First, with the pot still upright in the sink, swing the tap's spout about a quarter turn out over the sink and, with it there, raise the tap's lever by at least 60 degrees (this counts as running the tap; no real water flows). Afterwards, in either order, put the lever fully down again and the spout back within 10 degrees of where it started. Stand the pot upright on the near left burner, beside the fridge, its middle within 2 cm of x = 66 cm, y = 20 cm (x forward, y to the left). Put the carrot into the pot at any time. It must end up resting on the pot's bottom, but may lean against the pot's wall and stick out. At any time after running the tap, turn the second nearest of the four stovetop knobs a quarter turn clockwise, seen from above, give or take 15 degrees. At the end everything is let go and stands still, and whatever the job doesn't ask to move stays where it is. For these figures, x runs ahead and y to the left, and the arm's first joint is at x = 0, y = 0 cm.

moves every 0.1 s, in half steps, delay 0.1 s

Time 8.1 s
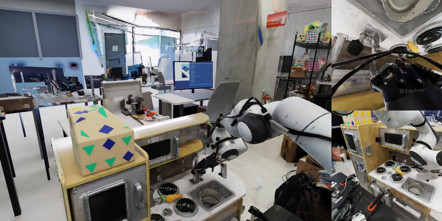C516 R540671506426564521473500404020e587554401

R520502490499492504490
R516502491499496504490
R516502491
R516502491
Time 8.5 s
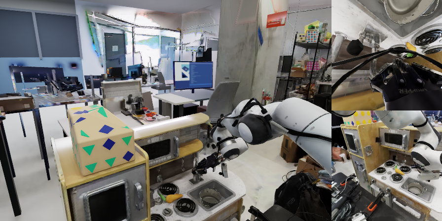C516 R541671506426564518476500403020e588555402

R516502491
R514502491
R514502491
R514502491
R514502491
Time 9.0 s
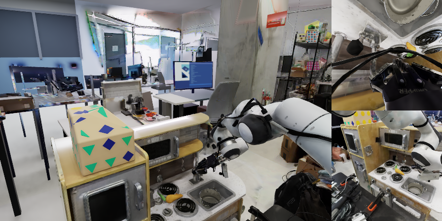C516 R541671506425564518477500403020e588555402

R512502492
R512502492
R512502492
R512502492
R512502492
R512502492
R512502492
R512502492
R512502492
R512502492
R511502495501508502514
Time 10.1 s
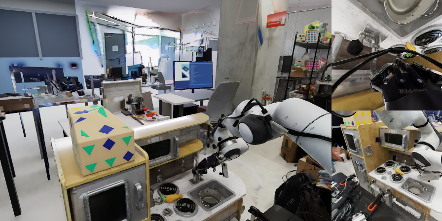C516 R542671506425564518477500403020e588556402

R510504497501518502512
R508504498501528502512
R499498504501538502505
R490484509503542503500
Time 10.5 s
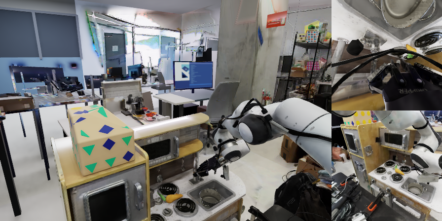C516 R544676505427565523469498405032e588555402

R486474509505544503500
R485468507507544502500
R487464504506544500500
R490464503504544501500
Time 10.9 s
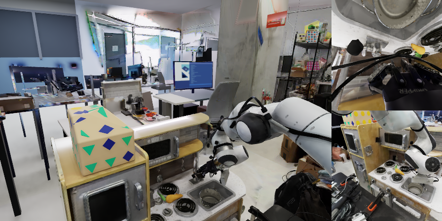C516 R542677507432564536452498412032e585555401

R492464500504542501500
R496464499503540501500
R497466499502536499500
R499466496502526499500
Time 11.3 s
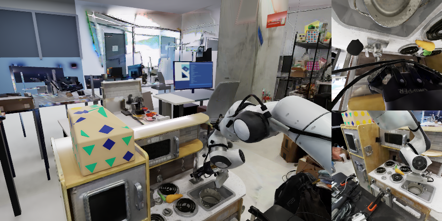C516 R541677508440564548436499423032e582553399

R498466494502516499500
R514466491504508499500
R531466491504502499500
R545464490504498501500
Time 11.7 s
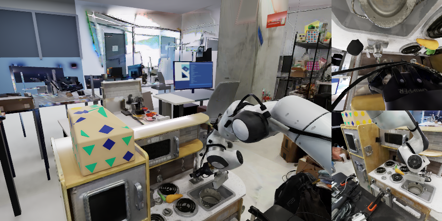C516 R541677508443564552432499427032e581553399

R552462492503496501500
R553460496503492503500
R552460499503492503500
R547460502503492503500
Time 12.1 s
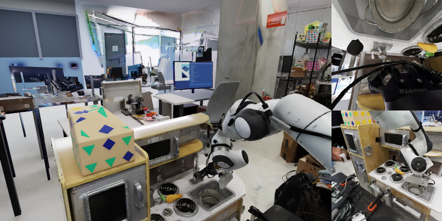C516 R548678508443565550434500425032e584551399

R543460503501492504500
R538462507501490504500
R535462512501492504500
R524462509500496506500
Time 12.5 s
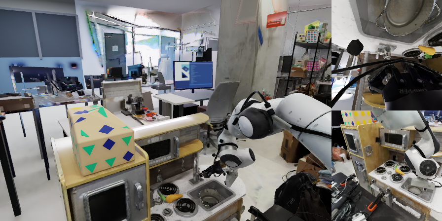C516 R556677509440565547439501421032e587551401

R511464507
R499466504
R492466502
R492466502499502504509
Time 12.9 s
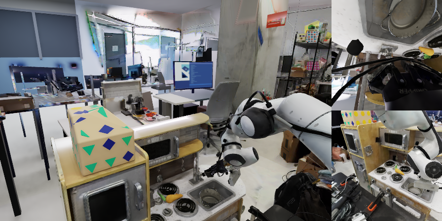C516 R559676510439564546440501420032e590551401

R492470502501502504509
R495476497501502502507
R498486492
R501496491
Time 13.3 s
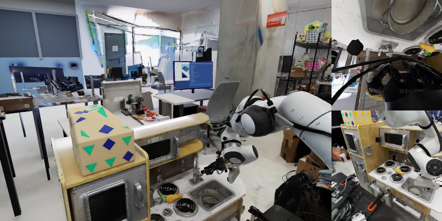C516 R558673511438563547440500420042e590549401

R502502493
R503506497
R503504501
R501502504
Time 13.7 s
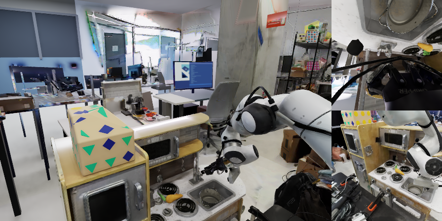C516 R558672510438563546440499420042e590547401

R500500506
R515486495
R529472485
R547454471
R561440460
R577446472501500504476
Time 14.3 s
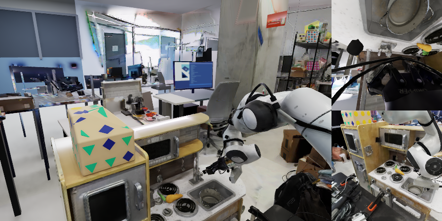C516 R562669508439564547439499421042e592543400

R590458485500500508476
R569476491500498508480
R560506513499500511472
R549530531498500513482
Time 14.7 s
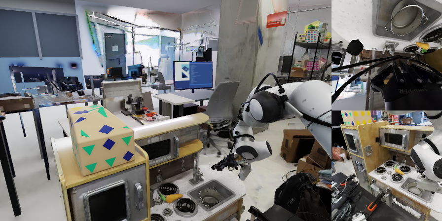C516 R572664507438562548437497422018e596538399

R540540540497500511483
R520560559497500511493
R502576573498500513500
R489572566497500511500
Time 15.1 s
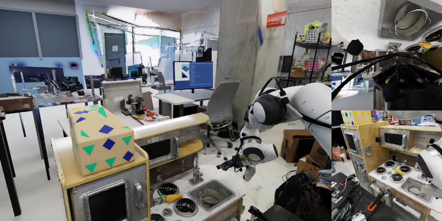C516 R579667510436559549436494424000e600542402

R473580569497500511500
R466584573497500511500
R470570566499500509500
R468568566500500508500
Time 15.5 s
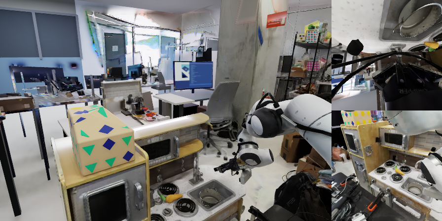C516 R575676518433556549435489425000e601556405

R471564561500502508500
R473556556500502506500
R473548548
R471542540
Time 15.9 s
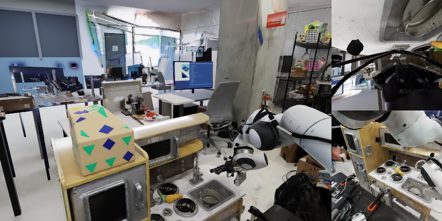C516 R572681523432554549435487425000e601566406

R471534534
R475530527
R477528522
R478528517
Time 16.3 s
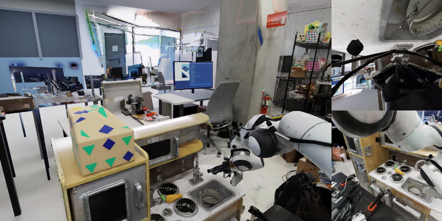C516 R568683526431553550435486425000e601572406

R478528515
R475528514
R474528512
R478528509
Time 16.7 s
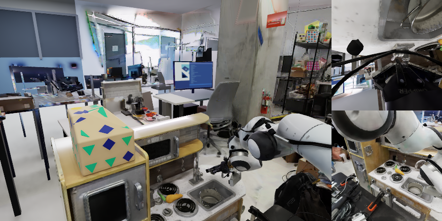C516 R566684528431552551435486425000e601574406

R483526507
R487526506
R491524505
R491520505
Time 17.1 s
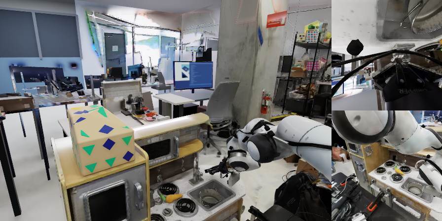C516 R565685528432553550435486426000e600576406

R490510507
R493498511
R495490510
R500488508
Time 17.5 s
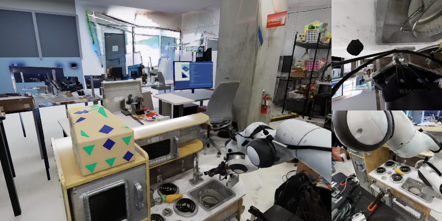C516 R564688528432554549435486425000e600580405

R503492503
R504498499
R503502495
R501502496
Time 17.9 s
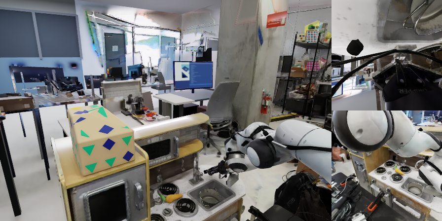C516 R564687529432554550435487425000e600580405

R500502494
R501502496
R501500496
R501500496
R501500496
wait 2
R499496498
R497496499
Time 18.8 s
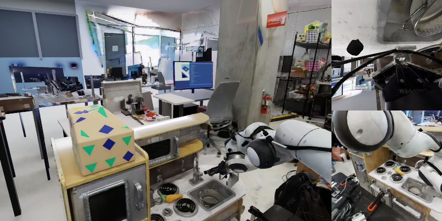C516 R564688529432554550435487425000e600580405

R497494499
R513482488
R530470476
R529446451501502497540
R522424430505504494540
R500402406505508490540
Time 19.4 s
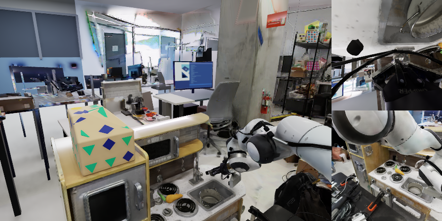C516 R567686526433556549434487426008e599573406

R475390384504510486536
R452392372502512480526
R457420394501508483517
R455426395501508483508
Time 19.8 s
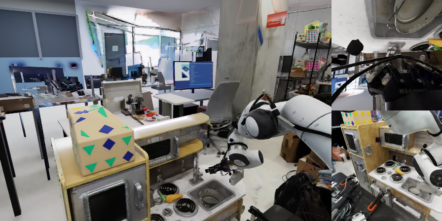C516 R564674515439558554430492429045e595552403

R458446419502508487500
R462460438503510489500
R464470459504508492500
R468478472504506492500
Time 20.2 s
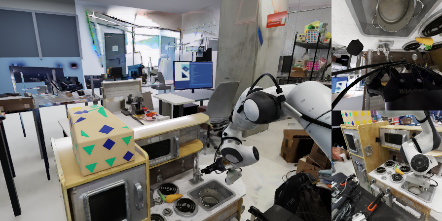C516 R556667503444562555427496431049e589538397

R479482486505504494500
R486486494505504494500
R487486500505506496500
R488488502505506496500
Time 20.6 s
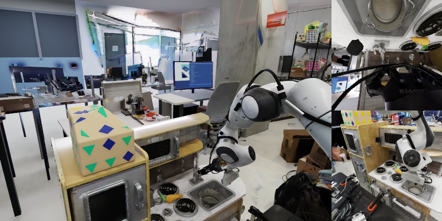C516 R552666500446564555426497432049e586536395

R484488501505504496500
R484488501505504496500
R482486502505504496500
R487486504505504496500
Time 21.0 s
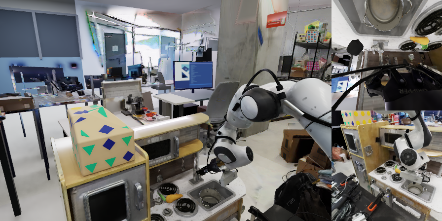C516 R549666499447564556426497433049e584535394

R492486507505504496500
R498488507505502496500e492496494
R501488510506502498500
R503488510506502498500
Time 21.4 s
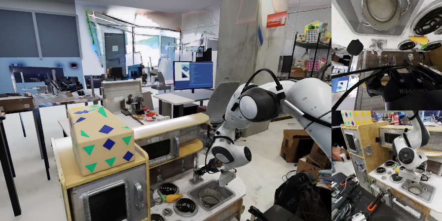C516 R548665498448564557425498434049e583535393

R503490510
R502490508
R502492506
R501496504
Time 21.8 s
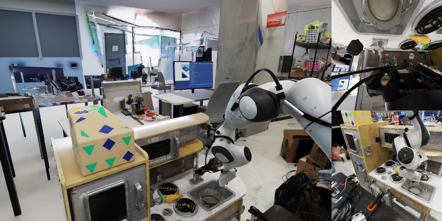C516 R548664499449563558425499434049e583535393

hold
hold
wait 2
R489514512500500500496
R480528525
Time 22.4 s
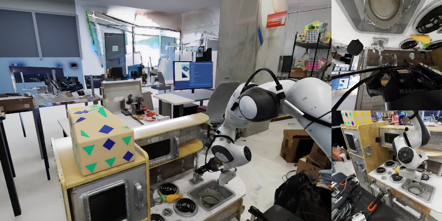C516 R548664500449563559425500434048e583535393

R473538534
R469548541
R470554545
R472556544
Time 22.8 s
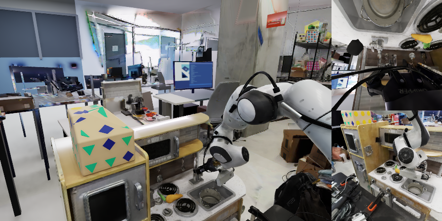C516 R545665502448562559426501433045e582538394

R478546538496504501500
R484536530496504501500
R490526522496504501500
R493520519496504501500
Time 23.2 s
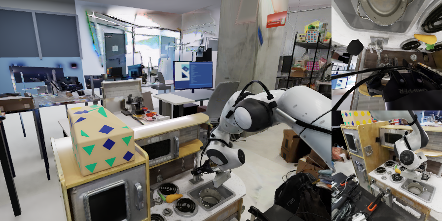C516 R543669505448562559426502433045e580543395

R495518516496504501460
R496518514494504502460
R495518510496502501460
R496514508496500501469
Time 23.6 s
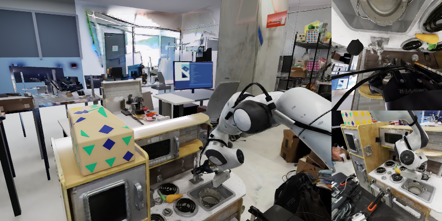C516 R543670506449563559424501434027e580545396

R497510503498500501479
R499510503498500501481
R501510502500500500481
R501510502500498500481
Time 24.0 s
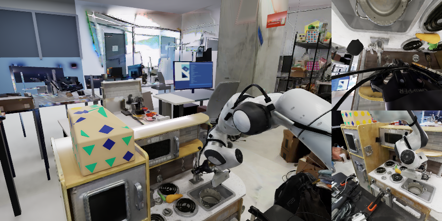C516 R542671507450563559424500435019e580546396

R501510502
R501510502
R501510502
R501510502
R501510502
R501510502
R508508500501488502490
R514508498501478502490
R522508495501470502490
R529508493501464504490
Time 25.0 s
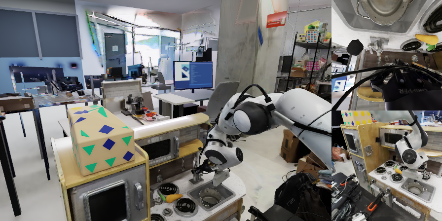C516 R542671506447564556428501431019e581546396

R536508493501464504490
R542508493501462504490
R546506494501464502490
R547506496501464502490
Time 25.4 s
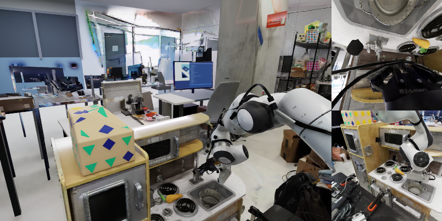C516 R544671506436563543444500417019e586546399

R547506498500464500490
R546506500500464500490
R547506502500466500490
R547508504500466500490
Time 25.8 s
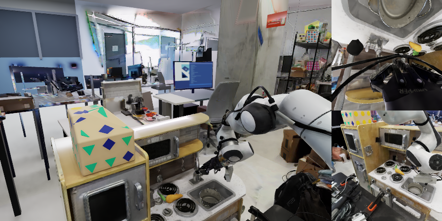C516 R548670505429563532458499409019e589548401

R549508508500466500490
R547508511502464499490
R548508512502464499490
R546508515502464499490
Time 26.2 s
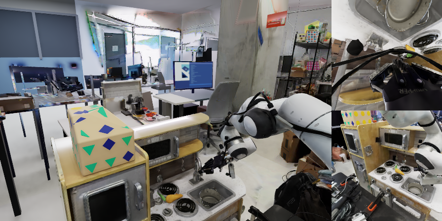C516 R551670505425563519475499403019e593552403

R540508515500474500490
R538508515500478500490
R536508516500478500490
R535508518502480499490
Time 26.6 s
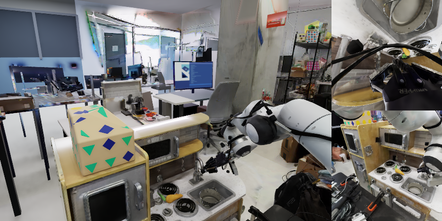C516 R554670506423563507490499401019e597558405

R536508520502478499490
R538508522502476499490
R534508521502480499490
R529508518502486499490
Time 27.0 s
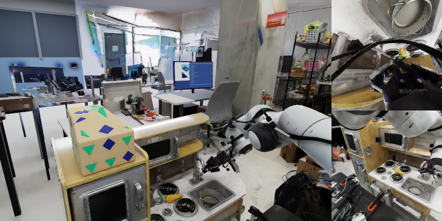C516 R557670506422563498502499400019e601565406

R526508517502494499490
R522508516
R521508514
R519508515
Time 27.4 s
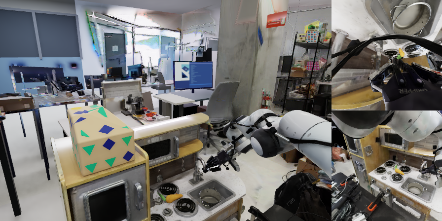C516 R558670507422562494507499400019e603570407

R519508515
R519508515
R519508515
R519508515
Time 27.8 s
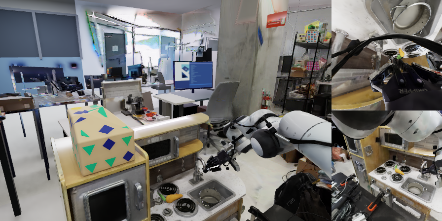C516 R558670507422562494507499400019e604571407

R519508515
R519508515
R519508515
R519508515
R525508520501500497490
R531508526501496497490
R531508526
R529508525
R526508523
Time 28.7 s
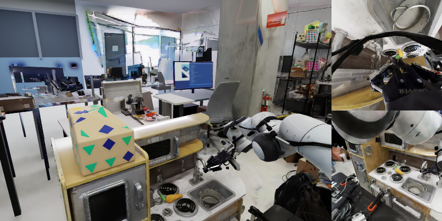C516 R558670507422562491510499401019e605574407

R524508522503504497490
R515508514503508497522
R509508508503510497522
R509508508503510497522
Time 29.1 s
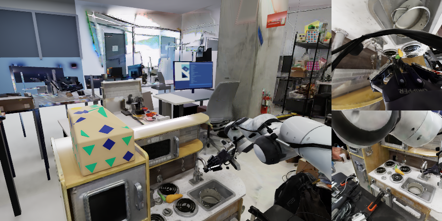C516 R560671508422562491510499401024e607576407

R501500496500506500513
R512476492499506503500
R531454492499510504500
R549440495500518506472
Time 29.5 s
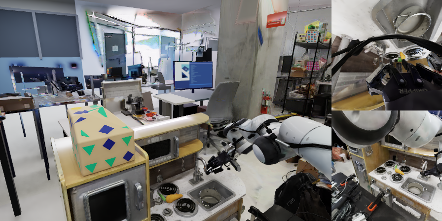C516 R561674510424565495507500400041e606575407

R561430496499526509472
R553442496497534511475
R540460494498538513486
R529478493496542514495
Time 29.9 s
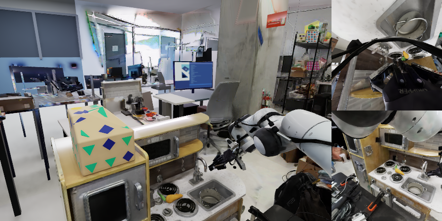C516 R569670513424565504493499400015e606568407

R520490492496542516500
R515494493496542514500
R513494496498544513500
R509496503498544513487
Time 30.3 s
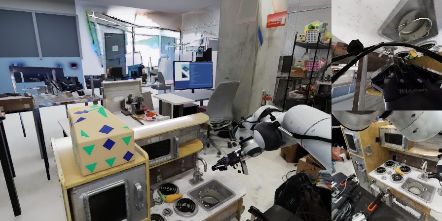C516 R573673516424562520472496404013e605564407

R506500506498544515487
R495512518498542515490e499486498
R487526527496542516500
R482534535498538515500
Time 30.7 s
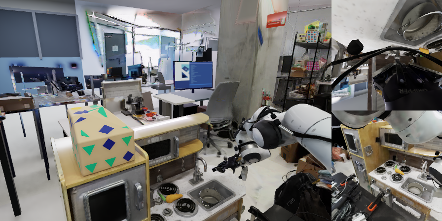C516 R574677520427559536451492413000e604564407

R483538539498534515500
R487532540500528515500
R483522539502520512500
R480512536503514510500
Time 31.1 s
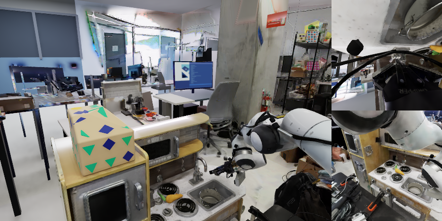C516 R571685523432556546438488423000e603570407

R477502532502508508500
R481496527504506507500
R482494522504504505500
R481494519504502505500
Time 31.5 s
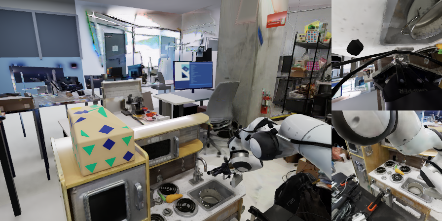C516 R568687526432555548436487425000e603575406

R480494517
R477496513
R476498512
R478498511
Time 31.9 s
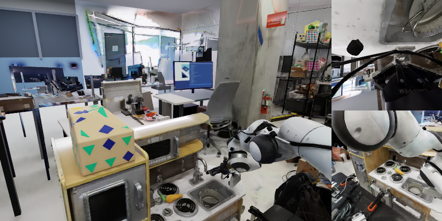C516 R566687528432554549435486425000e603578406

R484496509
R490494507
R493492504
R495490504
